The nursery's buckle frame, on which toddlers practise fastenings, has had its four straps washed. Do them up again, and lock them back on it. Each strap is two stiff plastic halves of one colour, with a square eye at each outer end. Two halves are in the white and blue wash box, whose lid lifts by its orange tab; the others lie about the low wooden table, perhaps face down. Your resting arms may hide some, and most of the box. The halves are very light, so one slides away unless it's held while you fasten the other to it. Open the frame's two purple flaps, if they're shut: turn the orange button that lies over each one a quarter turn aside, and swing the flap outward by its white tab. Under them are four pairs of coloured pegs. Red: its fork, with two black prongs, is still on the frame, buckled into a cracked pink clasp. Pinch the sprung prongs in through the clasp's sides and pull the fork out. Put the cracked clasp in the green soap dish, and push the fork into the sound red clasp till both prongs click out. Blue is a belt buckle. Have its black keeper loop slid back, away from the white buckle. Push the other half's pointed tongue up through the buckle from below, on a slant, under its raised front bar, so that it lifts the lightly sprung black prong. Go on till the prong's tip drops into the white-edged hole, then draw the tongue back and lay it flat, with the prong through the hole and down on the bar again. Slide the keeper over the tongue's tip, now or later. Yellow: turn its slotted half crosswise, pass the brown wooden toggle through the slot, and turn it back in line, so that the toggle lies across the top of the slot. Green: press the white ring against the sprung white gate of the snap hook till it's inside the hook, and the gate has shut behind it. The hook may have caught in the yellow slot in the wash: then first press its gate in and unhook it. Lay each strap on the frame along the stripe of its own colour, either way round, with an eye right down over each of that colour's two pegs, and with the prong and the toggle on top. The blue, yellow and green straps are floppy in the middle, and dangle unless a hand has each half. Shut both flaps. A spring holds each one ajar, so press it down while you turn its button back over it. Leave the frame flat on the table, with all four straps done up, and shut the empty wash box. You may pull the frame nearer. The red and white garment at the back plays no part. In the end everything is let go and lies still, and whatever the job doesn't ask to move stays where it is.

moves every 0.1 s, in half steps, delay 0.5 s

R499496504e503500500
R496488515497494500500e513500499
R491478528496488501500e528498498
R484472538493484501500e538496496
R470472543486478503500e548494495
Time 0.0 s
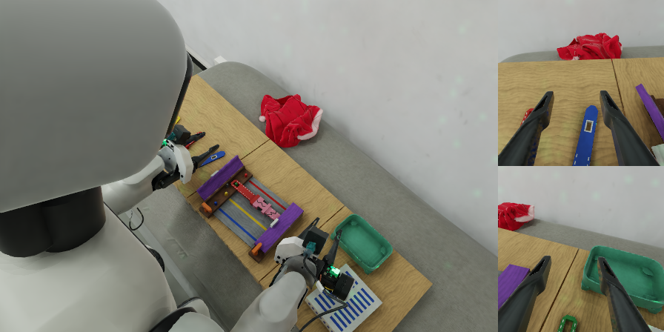C557 R541655324553514584585497447042e490640257 L481660378569521569570507429043e424639318

R457478539480474505500e554490495
R446488530474470508500e558484494
R436506515466468511500e560480492
R432522496457470511500e558476491
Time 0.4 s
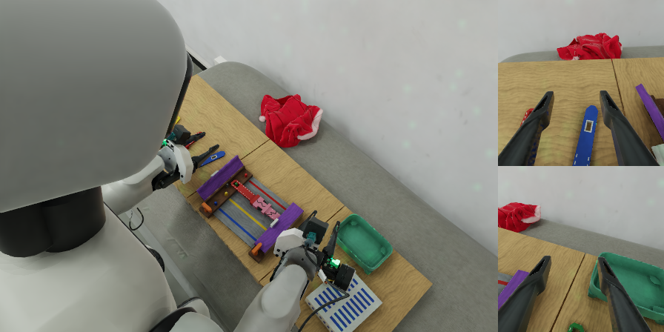C557 R539652328548518586588497452042e494639257 L481660378569521569570507429043e424639318

R435534476452472511500e555474491
R443540458450474509500e548472489
R454540447452480508500e541472491
R464536446456486506500e534476492
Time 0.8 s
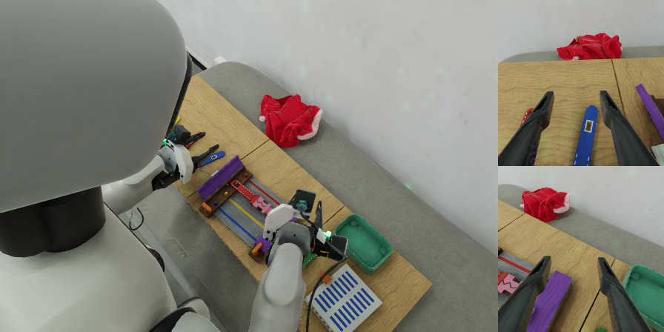C557 R527650336525539588596496474042e507636255 L481660378569521569570507429043e424639318

R475528452465490504500e524480493
R486516469479494501500e514488495
R496504490493498501500e504496499
hold
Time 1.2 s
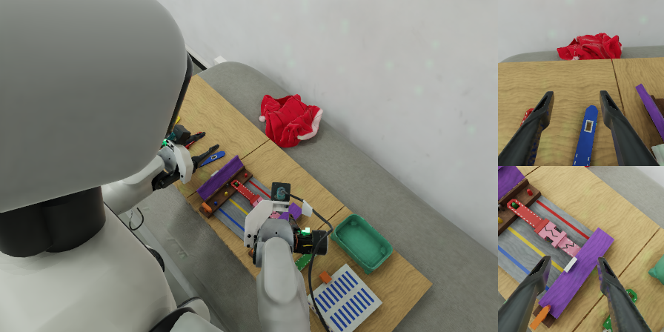C557 R516657329508567573600498491042e516632253 L481660378569521569570507429043e424639318

hold
hold
hold
R500512500
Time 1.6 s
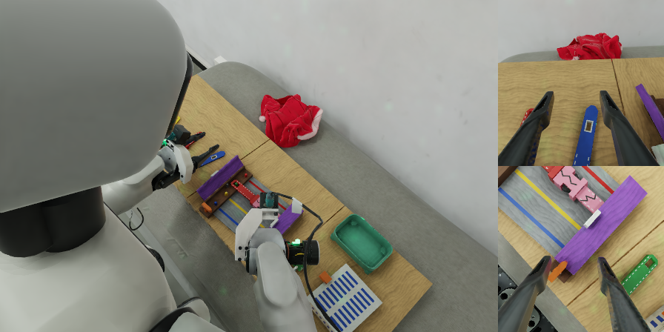C557 R511662321501582558600500498042e520628252 L481660378569521569570507429043e424639318

R500524500500498500500
R500528500
R500528500
R504516496
R511506489
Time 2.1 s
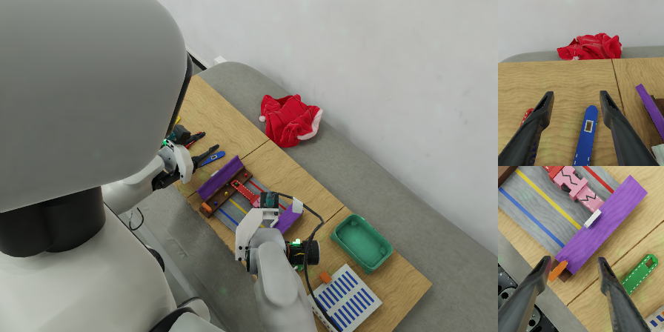C557 R511663321501582558600500498042e520628252 L481660378569521569570507429043e424639318

R517500486
R516500485
R514502483
R510502482
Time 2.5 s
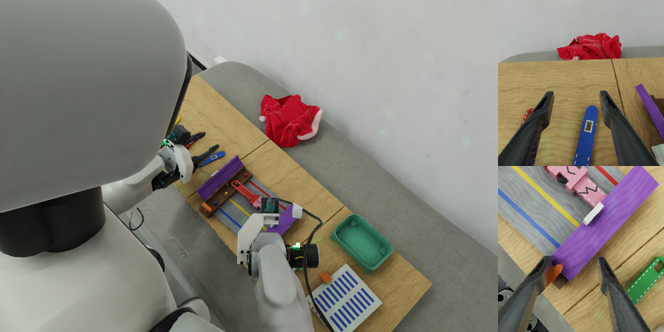C557 R512668321501582558600500499042e519629252 L481660378569521569570507429043e424639318

R499500482
R490500484
R500474494
R510448502
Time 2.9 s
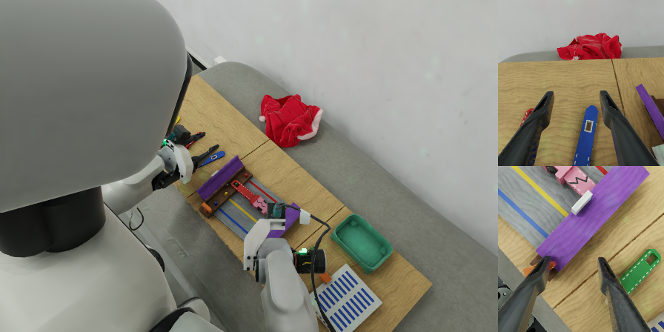C557 R515668318501582558600500499042e520628250 L481660378569521569570507429043e424639318

R511434514501500499478
R501432518501500499478
R498430521501500499468
R497430523501498499478
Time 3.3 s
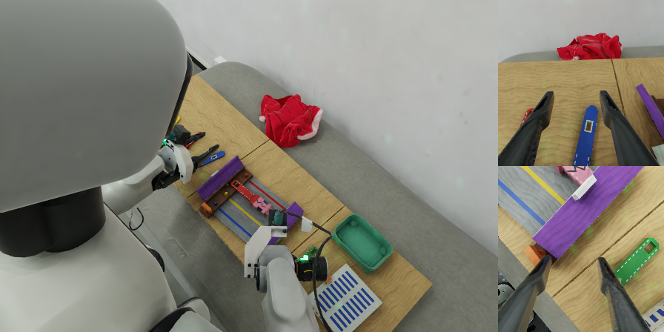C557 R514666315500582557600501499042e521626247 L481660378569521569570507429043e424639318

R498458516503498500492
R500486506
hold
hold
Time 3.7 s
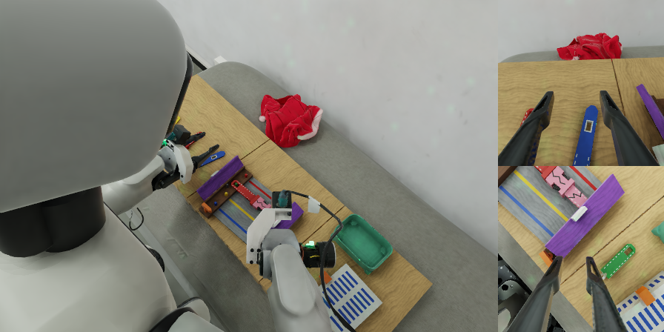C557 R515654318501583556600500499015e524624249 L481660378569521569570507429043e424639318

L500502503499500501500e499500504
L497504511493500504500e493498515
L491508520486500511500e484496532
L487510527480502517500e477492545
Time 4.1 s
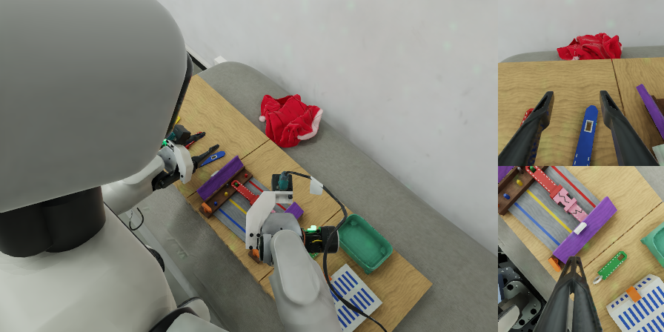C557 R515647320500582557600500499000e526623252 L481660378569521569570507429043e423639319

L483514528476502521500e474486553
L478516527473502526500e472480558
L471518522468502531500e472476558
L463518516467502532500e472472555
L460514511468500531500e474468550
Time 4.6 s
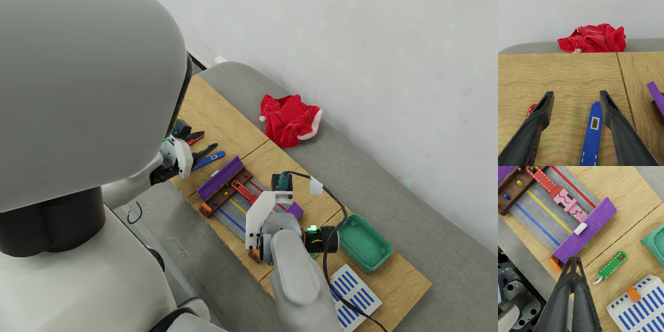C557 R515647320500582557600500499000e526623252 L480662380567531567569505428043e421638323

L462510506474500528500e477470542
L467506504480500522500e484476529
L479502501487500513500e491486517
L492500500e496494507
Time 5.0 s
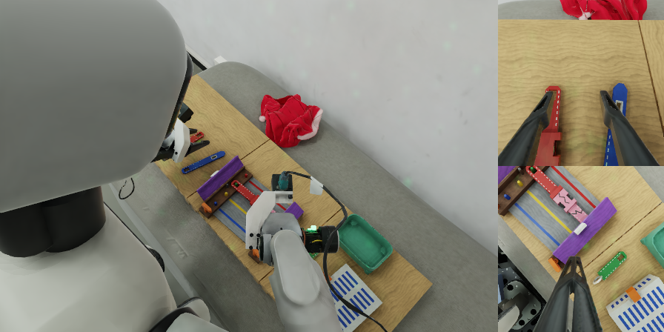C557 R515647320500582557600500499000e526623252 L473667385557562553568501426043e415634336

hold
hold
hold
hold
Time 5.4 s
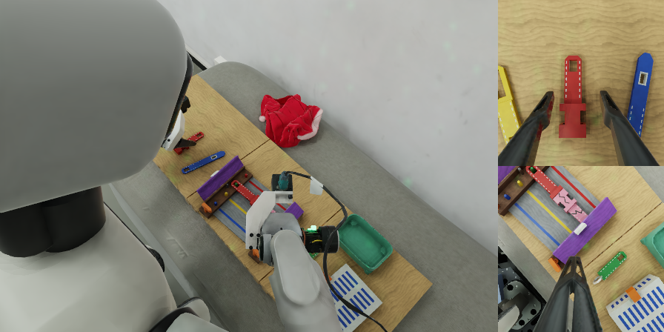C557 R515647320500582557600500499000e526623252 L466669386546578542568500427043e411629342

L504508504500500500493
L506518509500500500493
L508522509500502500489
L508520509500502500493
L506516506
L503514500
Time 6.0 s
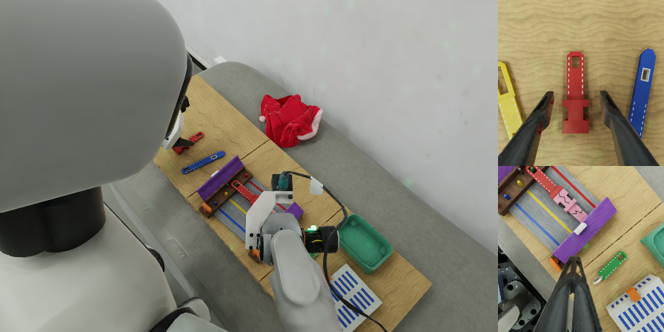C557 R515647320500582557600500499000e526623252 L466669386545579542568500427041e411629343

L501514499
L501514499
L501508499500500500470
L501502499500500500470
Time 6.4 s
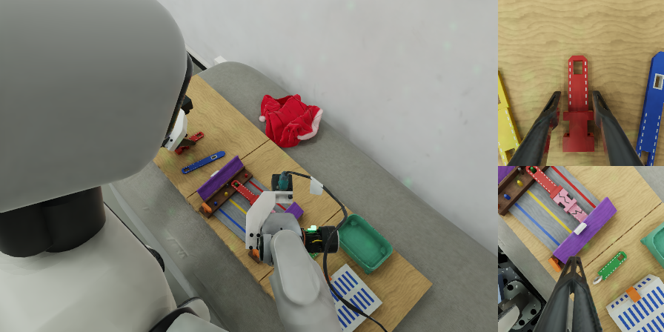C557 R515647320500582557600500499000e526623252 L468673388546579542567500426030e414629344

L501502499500500500483
L501502499500500500483
L500500500500500500483
L500478500
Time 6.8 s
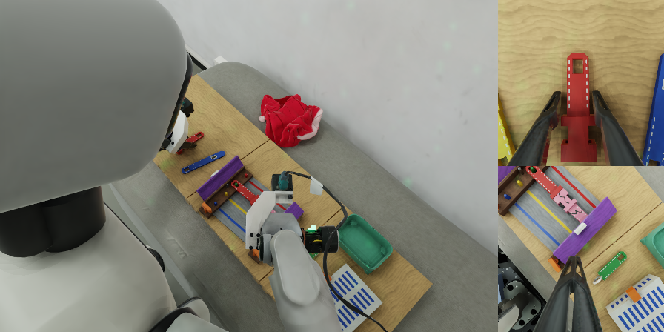C557 R515647320500582557600500499000e526623252 L468676388546579542567500426017e415630343

L500456500
L512442483500512500490
L526436464500524500490
L530432459501526501490
L532432458501528501490
L519460476501516499490
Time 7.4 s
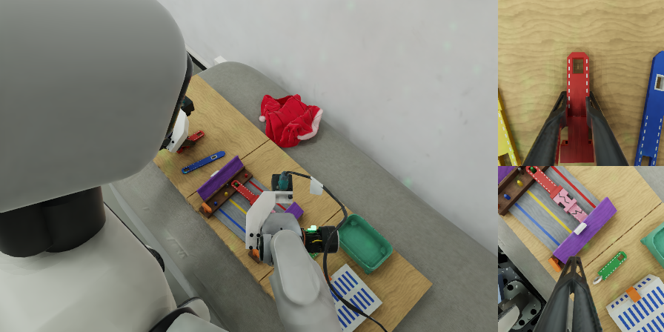C557 R515647320500582557600500499000e526623252 L468672388546579541567500426017e415629344

L504490496
hold
hold
hold
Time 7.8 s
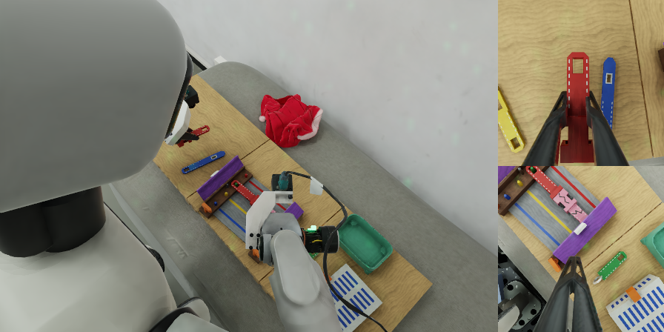C557 R515647320500582557600500499000e526623252 L473659380551579533554500416017e411627346

R500500506503504500500e496506501
R501502518514514503500e483518503
R505506531527526508500e465534501
R514510534534540509500e448546498
R525518526538552508500e429552493
R538528508535562505500e414550489
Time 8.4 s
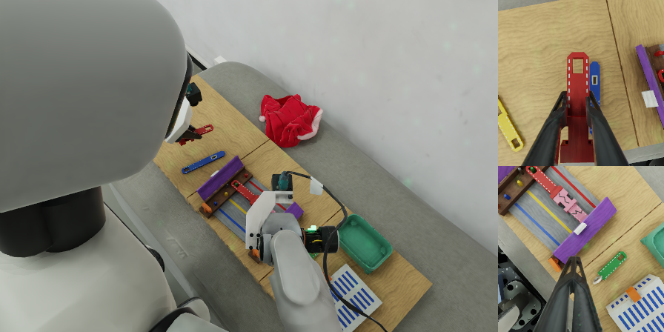C557 R515647320500582558600500499000e525623252 L475656379553579531551500414017e411626347

R546540481527570502500e403542486
R547550451517574497500e396530484
R539558426506572492500e394518483
R526558411495566489500e403506486
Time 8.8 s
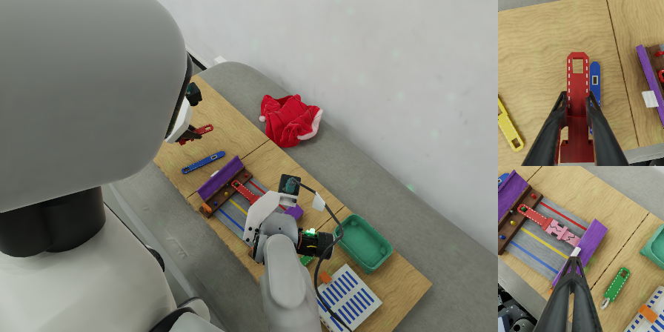C557 R519648327517564575595508471000e515631252 L475656379553579532551500414018e411626347

R511552411486554488500e417498489
R503540425485538490500e438494493
R499524453492522494500e462494495
R497510483496508499500e486498500
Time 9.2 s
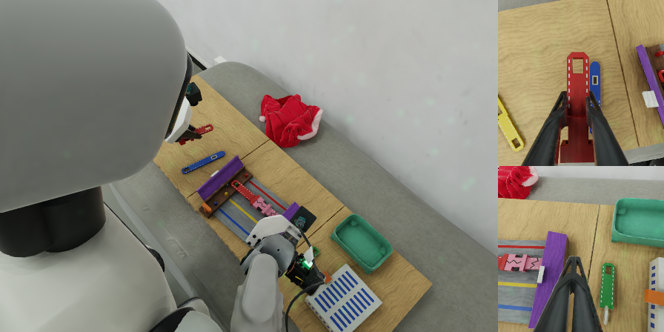C557 R530657318558551563568512428000e495638249 L475656379553579532551500414018e411626347

R499502496
hold
hold
hold
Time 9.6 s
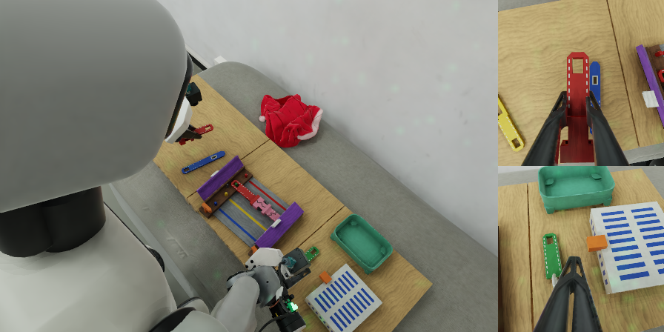C557 R531665303578550539544501410000e482638247 L475656379553579532551500414018e411626347

L506502494500504500490e504500501
L527508479499518499490e514504503
L553516457497536497490e530506508
L575522436497550494490e542508509
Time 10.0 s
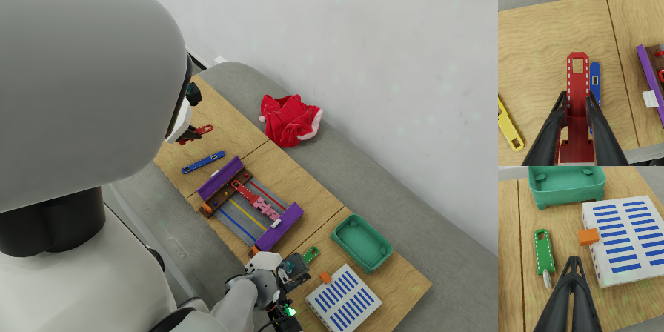C557 R531665303578550538544500410000e481638247 L475656379553579532551500414018e412626347

L585522415499562493490e554506509
L587520400500570494490e561502511
L578518391501576496490e566498511
L563516389503578497490e566492511
L541516396503576500490e562488510
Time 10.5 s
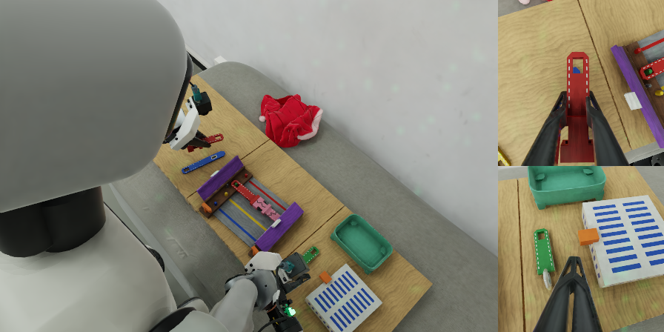C557 R531665303578550538544500410000e481638247 L484659370561578517529498404018e417626348

L524514413503570503490e556486507
L510512432504558504490e548484504
L502510453504542504490e535486502
L500508475504524504490e523492500
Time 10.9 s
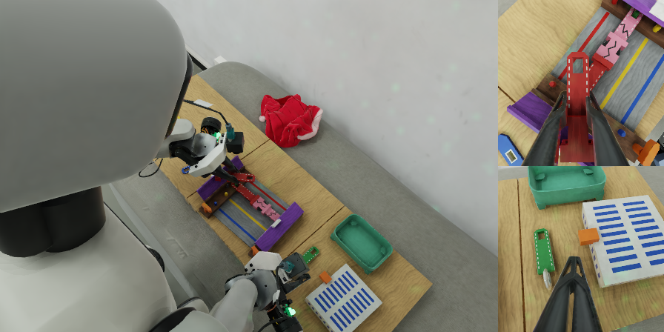C557 R531665303578550538544500410000e481638247 L500664348562576481474498404018e429626350

L502502490503510500490e510496499
L501500496
hold
hold
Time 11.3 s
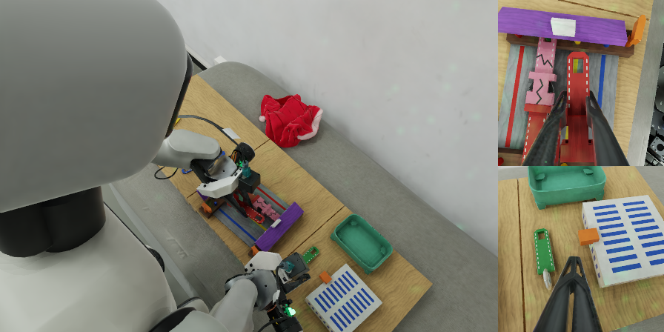C557 R531665303578550538544500410000e481638247 L503667333547578459436498423018e439624351

hold
L499510499
L499518499
L499524499
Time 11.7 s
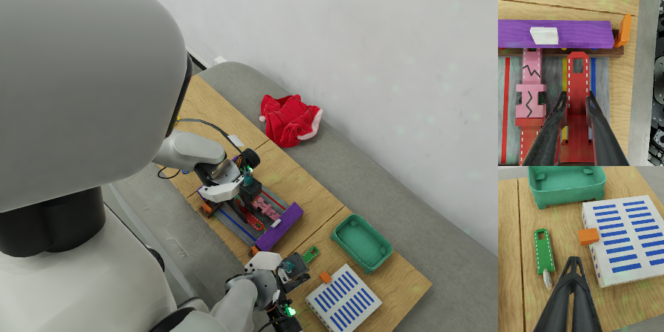C557 R531665303578550538544500410000e481638247 L503667332545578458433499426018e441623351

Re479498512 L499524499
R504512501e480500517 L499524499e513492502
R508524500 L499524499e517490503
R506514503 L500512503
R507514504 L500502500501502501507
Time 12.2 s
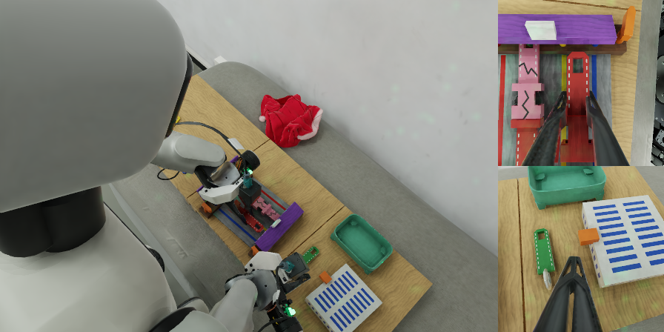C557 R531665303578550538544500410000e480638247 L503669332545578458433499426018e441624351

R510522504
R507514502
R508510503 L501500499500500500514
R515516504 L501500499500500500509
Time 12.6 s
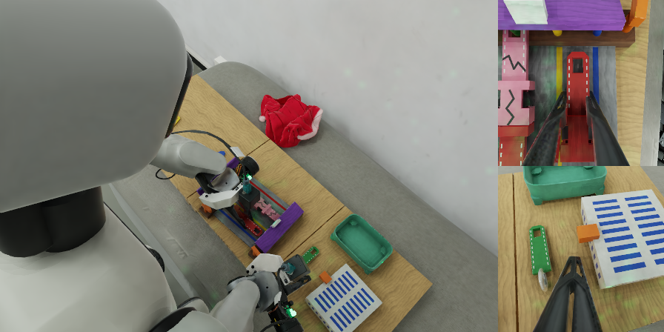C557 R532668303578550537543499410000e479638249 L502674332545578457432499426018e443623351

R518512505 L500488500e504484513
R517502503 L500476500e500478520
R516500502 L501472504
R514502500 L500476503
